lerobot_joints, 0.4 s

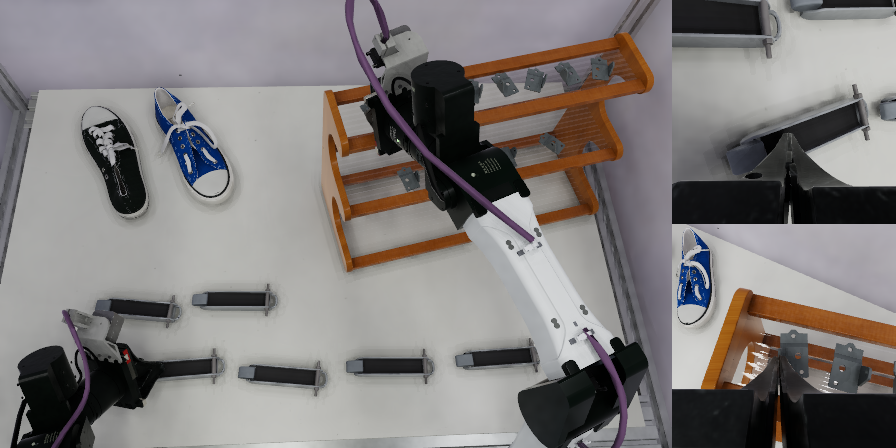R joints 22 104 109 -29 -3 -1, 491 -96 317, 82 40 -42, 44 -90 0, 2. L joints 13 43 9 -13 37 1, 202 249 34, 68 -46 -57, -23 -87 43, 0. Camera 7 2 1003, 41 -5 -91, -4 -100 4
{"right_j1.pos": 22.2, "right_j2.pos": 104.0, "right_j3.pos": 108.7, "right_j4.pos": -28.9, "right_j5.pos": -3.1, "right_j6.pos": -1.5, "right_grip.pos": 2, "left_j1.pos": 13.3, "left_j2.pos": 42.7, "left_j3.pos": 9.3, "left_j4.pos": -12.7, "left_j5.pos": 37.0, "left_j6.pos": 1.2, "left_grip.pos": 0}

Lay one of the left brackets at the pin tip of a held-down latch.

{"right_j1.pos": 22.1, "right_j2.pos": 104.9, "right_j3.pos": 111.0, "right_j4.pos": -30.9, "right_j5.pos": -3.3, "right_j6.pos": -1.4, "right_grip.pos": 0, "left_j1.pos": 13.4, "left_j2.pos": 43.0, "left_j3.pos": 8.9, "left_j4.pos": -14.1, "left_j5.pos": 36.0, "left_j6.pos": 1.7, "left_grip.pos": 0}
